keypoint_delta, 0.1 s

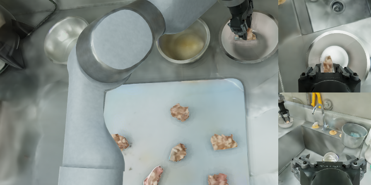R 615 634 94, -31 57 76, 92 -2 39, 102. L 38 843 463, 13 99 -5, -36 0 -93, 35. Camera 873, -29 89 34, 95 31 0

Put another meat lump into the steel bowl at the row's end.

L501500500497500495500500504
